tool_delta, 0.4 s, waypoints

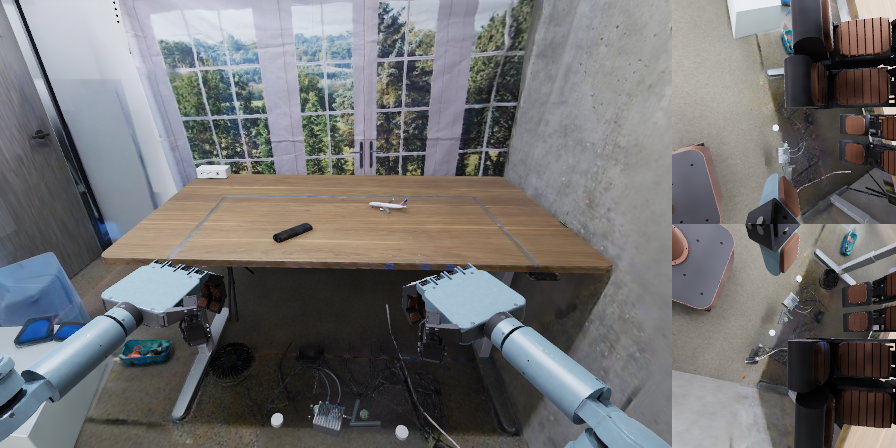R 153 414 379, 0 100 0, -9 0 -100, 64, tips -74 -67 113, -88 -141 119, -66 -155 116, -14 -82 61, 5 -92 53. L -239 426 419, 1 100 0, -14 0 99, 62, tips -75 71 110, -84 142 115, -61 155 113, -12 82 61, 8 92 53. Base. Camera 526, 0 47 88, 100 0 0

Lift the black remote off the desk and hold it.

R500500500500500500502t500500500m500501500r500500500l500500500 L500500500500500500503t500500500i500500500m500500500r500500500l500500500 B520501500
